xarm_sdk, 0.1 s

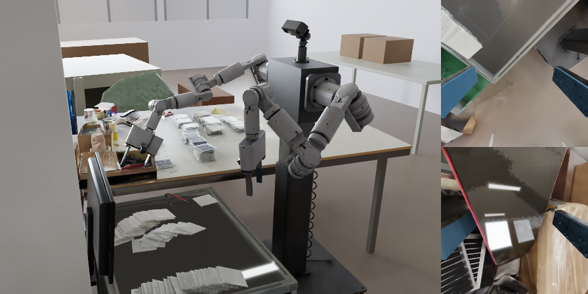R 734 -229 137, 52 24 -82, 85 0 53, 94. L 404 423 275, -7 0 -100, -69 -73 5, 94. Camera 985 1678 921, -32 -88 -34, -94 34 0
right.set_servo_cartesian([733.8, -228.5, 136.8, 146.9, -11.8, 97.9])
right.set_gripper_position(850)
left.set_servo_cartesian([403.9, 423.3, 275.4, 177.1, 2.9, -43.5])
left.set_gripper_position(850)

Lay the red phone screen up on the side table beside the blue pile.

right.set_servo_cartesian([734.4, -228.9, 135.1, 146.9, -11.6, 97.8])
left.set_servo_cartesian([403.9, 423.4, 275.3, 177.0, 2.9, -43.5])
left.set_gripper_position(844)
